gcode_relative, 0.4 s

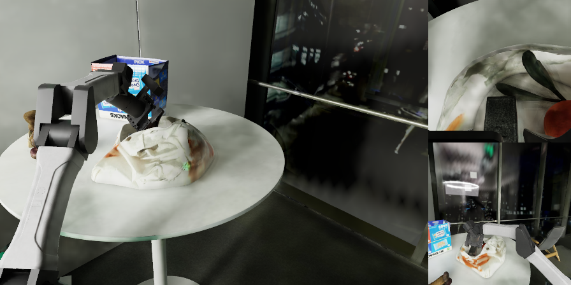R 584 169 59, 71 -30 -64, -53 -82 -21, 68. Camera -141 -349 442, 84 34 -43, 39 -92 5

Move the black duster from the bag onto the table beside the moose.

G91 G1 X-0.2 Y-0.3 Z-0.2 A0.0 B0.1 C0.0 S68.3
